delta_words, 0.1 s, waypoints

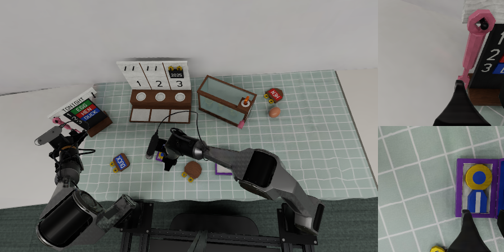R -151 795 216, -26 96 8, 27 0 96, 36. L -539 688 279, -53 51 68, 79 0 62, 38. Camera 850, -9 91 40, 100 9 0

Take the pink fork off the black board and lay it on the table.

R right 3 up 23 tipaway 1 tipleft 1 open 1 L left 3 down 2 away 5 tipaway 0 close 1
